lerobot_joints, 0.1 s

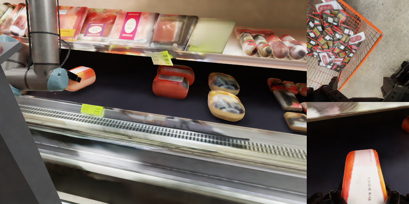R joints -9 -2 117 -247 -112 203, -53 -750 84, -48 -55 -69, -75 66 0, 70. L joints 72 -126 111 -102 -81 -16, 379 312 796, 47 1 -88, 0 100 2, 87. Camera -295 124 508, -12 -82 -55, -99 14 0
{"right_j1.pos": -9.5, "right_j2.pos": -2.3, "right_j3.pos": 116.8, "right_j4.pos": -246.6, "right_j5.pos": -112.3, "right_j6.pos": 203.3, "right_grip.pos": 80, "left_j1.pos": 71.9, "left_j2.pos": -125.6, "left_j3.pos": 110.8, "left_j4.pos": -102.1, "left_j5.pos": -80.7, "left_j6.pos": -15.6, "left_grip.pos": 99}

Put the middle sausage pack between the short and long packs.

{"right_j1.pos": -21.1, "right_j2.pos": -3.1, "right_j3.pos": 115.6, "right_j4.pos": -241.3, "right_j5.pos": -117.1, "right_j6.pos": 210.1, "right_grip.pos": 34, "left_j1.pos": 71.9, "left_j2.pos": -125.6, "left_j3.pos": 110.8, "left_j4.pos": -102.1, "left_j5.pos": -80.7, "left_j6.pos": -15.6, "left_grip.pos": 99}
